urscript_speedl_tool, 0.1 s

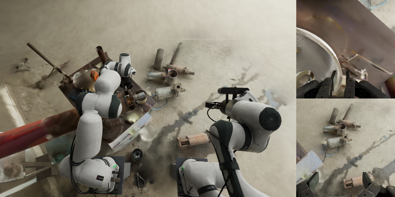R 364 712 287, 1 86 50, 100 1 -3, 89. L -216 1098 578, -10 94 -34, 98 3 -19, 24. Camera 1121, -1 91 41, 100 2 0

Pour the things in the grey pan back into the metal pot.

speedl(in_tool([0.000, 0.000, 0.000, 0.00, 0.00, 0.00]), a=5) # right
rq_move(0) # right
speedl(in_tool([0.000, 0.000, 0.000, 0.00, 0.00, 0.00]), a=5) # left
rq_move(255) # left
